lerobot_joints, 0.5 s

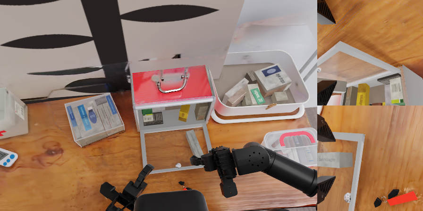R joints -27 -66 46 -130 60 -41 70, 355 -184 104, 41 10 -91, -21 98 1, 66. L joints 29 31 -29 -127 95 -6 27, 319 40 47, 65 -51 -57, 45 -35 82, 101. Camera 20 16 1231, 46 -3 -89, -9 -100 -1
{"right_j1.pos": -27.2, "right_j2.pos": -66.2, "right_j3.pos": 46.0, "right_j4.pos": -129.9, "right_j5.pos": 60.0, "right_j6.pos": -40.6, "right_j7.pos": 69.9, "right_grip.pos": 61, "left_j1.pos": 29.3, "left_j2.pos": 31.2, "left_j3.pos": -29.3, "left_j4.pos": -126.8, "left_j5.pos": 94.8, "left_j6.pos": -5.9, "left_j7.pos": 26.9, "left_grip.pos": 93}

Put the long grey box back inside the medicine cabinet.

{"right_j1.pos": -27.2, "right_j2.pos": -64.3, "right_j3.pos": 47.0, "right_j4.pos": -127.4, "right_j5.pos": 62.4, "right_j6.pos": -41.3, "right_j7.pos": 68.5, "right_grip.pos": 59, "left_j1.pos": 29.3, "left_j2.pos": 31.2, "left_j3.pos": -29.3, "left_j4.pos": -126.8, "left_j5.pos": 94.8, "left_j6.pos": -5.9, "left_j7.pos": 26.9, "left_grip.pos": 93}
